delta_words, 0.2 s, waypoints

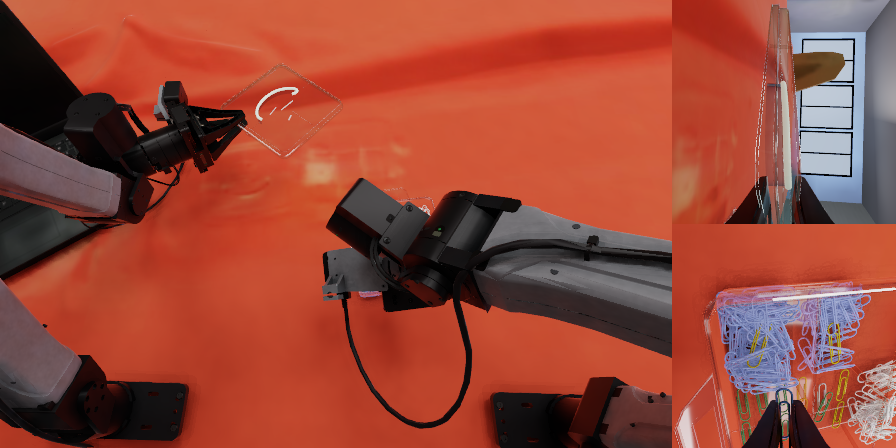R 76 501 143, -2 97 24, -12 -24 96, 7. L -166 452 376, 85 10 52, 8 -100 6, 14. Camera 565, -1 92 40, 100 1 0

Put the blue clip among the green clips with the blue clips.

R left 2 down 18 away 4 tipaway 0 close 3 L right 0 close 5
